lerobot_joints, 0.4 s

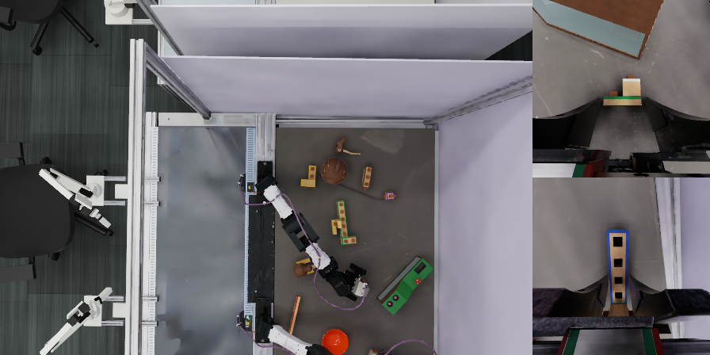R joints -15 139 117 -36 1 2, 544 -459 21, 48 -15 -86, -29 -96 0, 40. L joints -53 134 89 14 -29 -18, 421 -128 22, 84 -31 -46, -33 -94 3, 88. Camera 56 289 2009, -3 2 -100, 100 1 -3
{"right_j1.pos": -15.1, "right_j2.pos": 138.8, "right_j3.pos": 116.5, "right_j4.pos": -36.5, "right_j5.pos": 0.7, "right_j6.pos": 1.5, "right_grip.pos": 45, "left_j1.pos": -53.4, "left_j2.pos": 134.4, "left_j3.pos": 88.7, "left_j4.pos": 14.4, "left_j5.pos": -29.1, "left_j6.pos": -17.8, "left_grip.pos": 99}

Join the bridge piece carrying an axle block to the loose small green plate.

{"right_j1.pos": -15.1, "right_j2.pos": 138.7, "right_j3.pos": 117.0, "right_j4.pos": -37.1, "right_j5.pos": 0.7, "right_j6.pos": 1.5, "right_grip.pos": 0, "left_j1.pos": -53.6, "left_j2.pos": 133.6, "left_j3.pos": 88.0, "left_j4.pos": 14.2, "left_j5.pos": -29.3, "left_j6.pos": -17.9, "left_grip.pos": 100}
